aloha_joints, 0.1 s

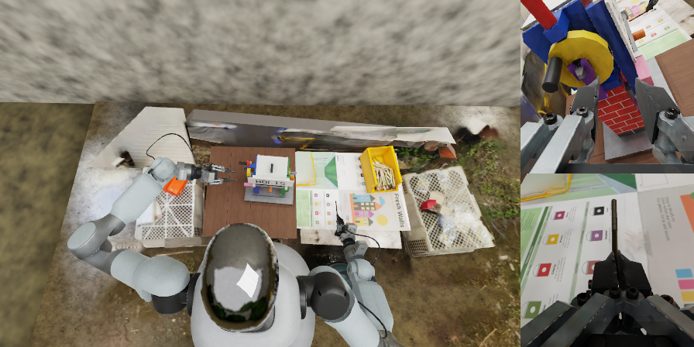R joints -116 52 43 105 48 6 -9, 299 -402 46, 85 11 -51, 2 -98 -19, 3. L joints 17 -27 31 -93 -33 -27 53, 426 91 249, 5 -93 -37, -88 13 -46, 29. Camera 63 -34 1337, 33 1 -94, 3 -100 0
[0.295, -0.464, 0.537, -1.625, -0.580, -0.477, 0.916, 0.31, -2.019, 0.906, 0.759, 1.826, 0.842, 0.097, -0.159, 0.03]

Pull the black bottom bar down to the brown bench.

[0.369, -0.411, 0.535, -1.759, -0.353, -0.548, 0.714, 0.33, -1.994, 0.972, 0.686, 1.886, 0.866, 0.101, -0.160, 0.00]
